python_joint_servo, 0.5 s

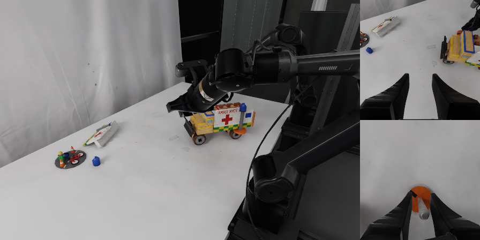R joints 28 112 -63 -14 18 22, 405 -113 56, 48 15 -86, 29 -96 0, 26. L joints 24 53 -39 -43 58 67, 239 253 239, 63 -36 -68, -49 -87 1, 35. Camera -47 715 497, 50 -73 -47, -83 -56 0
right.servo_j([0.485, 1.962, -1.096, -0.244, 0.315, 0.388])
right.gripper.move(0.026)
left.servo_j([0.412, 0.927, -0.688, -0.758, 1.016, 1.161])
left.gripper.move(0.035)

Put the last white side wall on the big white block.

right.servo_j([0.497, 1.850, -1.101, -0.199, 0.416, 0.351])
left.servo_j([0.361, 1.022, -0.738, -0.799, 0.905, 1.005])
left.gripper.move(0.026)
